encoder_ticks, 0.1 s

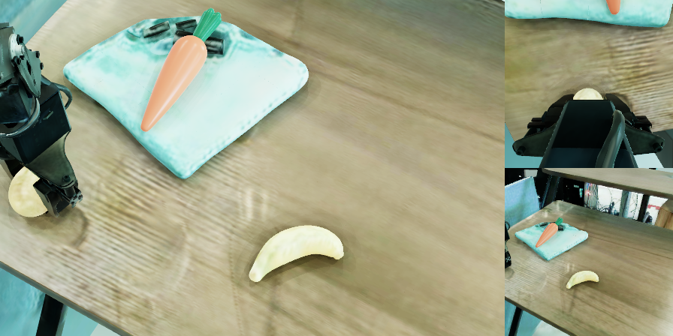R joints 36 17 27 1 45 44, 243 176 18, 2 0 -100, -17 -99 -1, 36. Camera 29 -153 575, 47 29 -83, 53 -85 0
2459,2242,2356,2061,2555,2554,36

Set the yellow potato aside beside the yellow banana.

2459,2242,2356,2061,2555,2554,0
